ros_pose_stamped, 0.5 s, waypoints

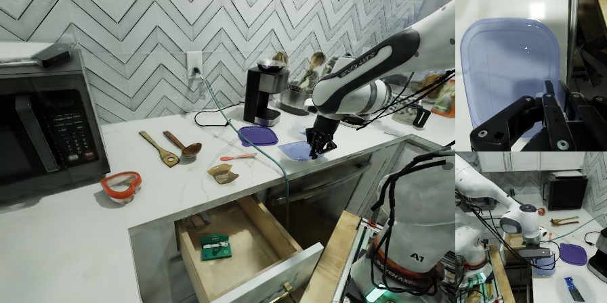R 306 -214 36, 7 -3 -100, -89 45 -8, 12. Camera 137 527 468, 52 -67 -54, -77 -64 5
pose: {position: {x: 0.3061, y: -0.2136, z: 0.0363}, orientation: {x: -0.523, y: 0.851, z: -0.032, w: 0.022}}
gripper: {position: 0.0122}

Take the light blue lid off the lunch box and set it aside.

pose: {position: {x: 0.3109, y: -0.2146, z: 0.0190}, orientation: {x: -0.517, y: 0.855, z: -0.036, w: 0.018}}
gripper: {position: 0.0002}
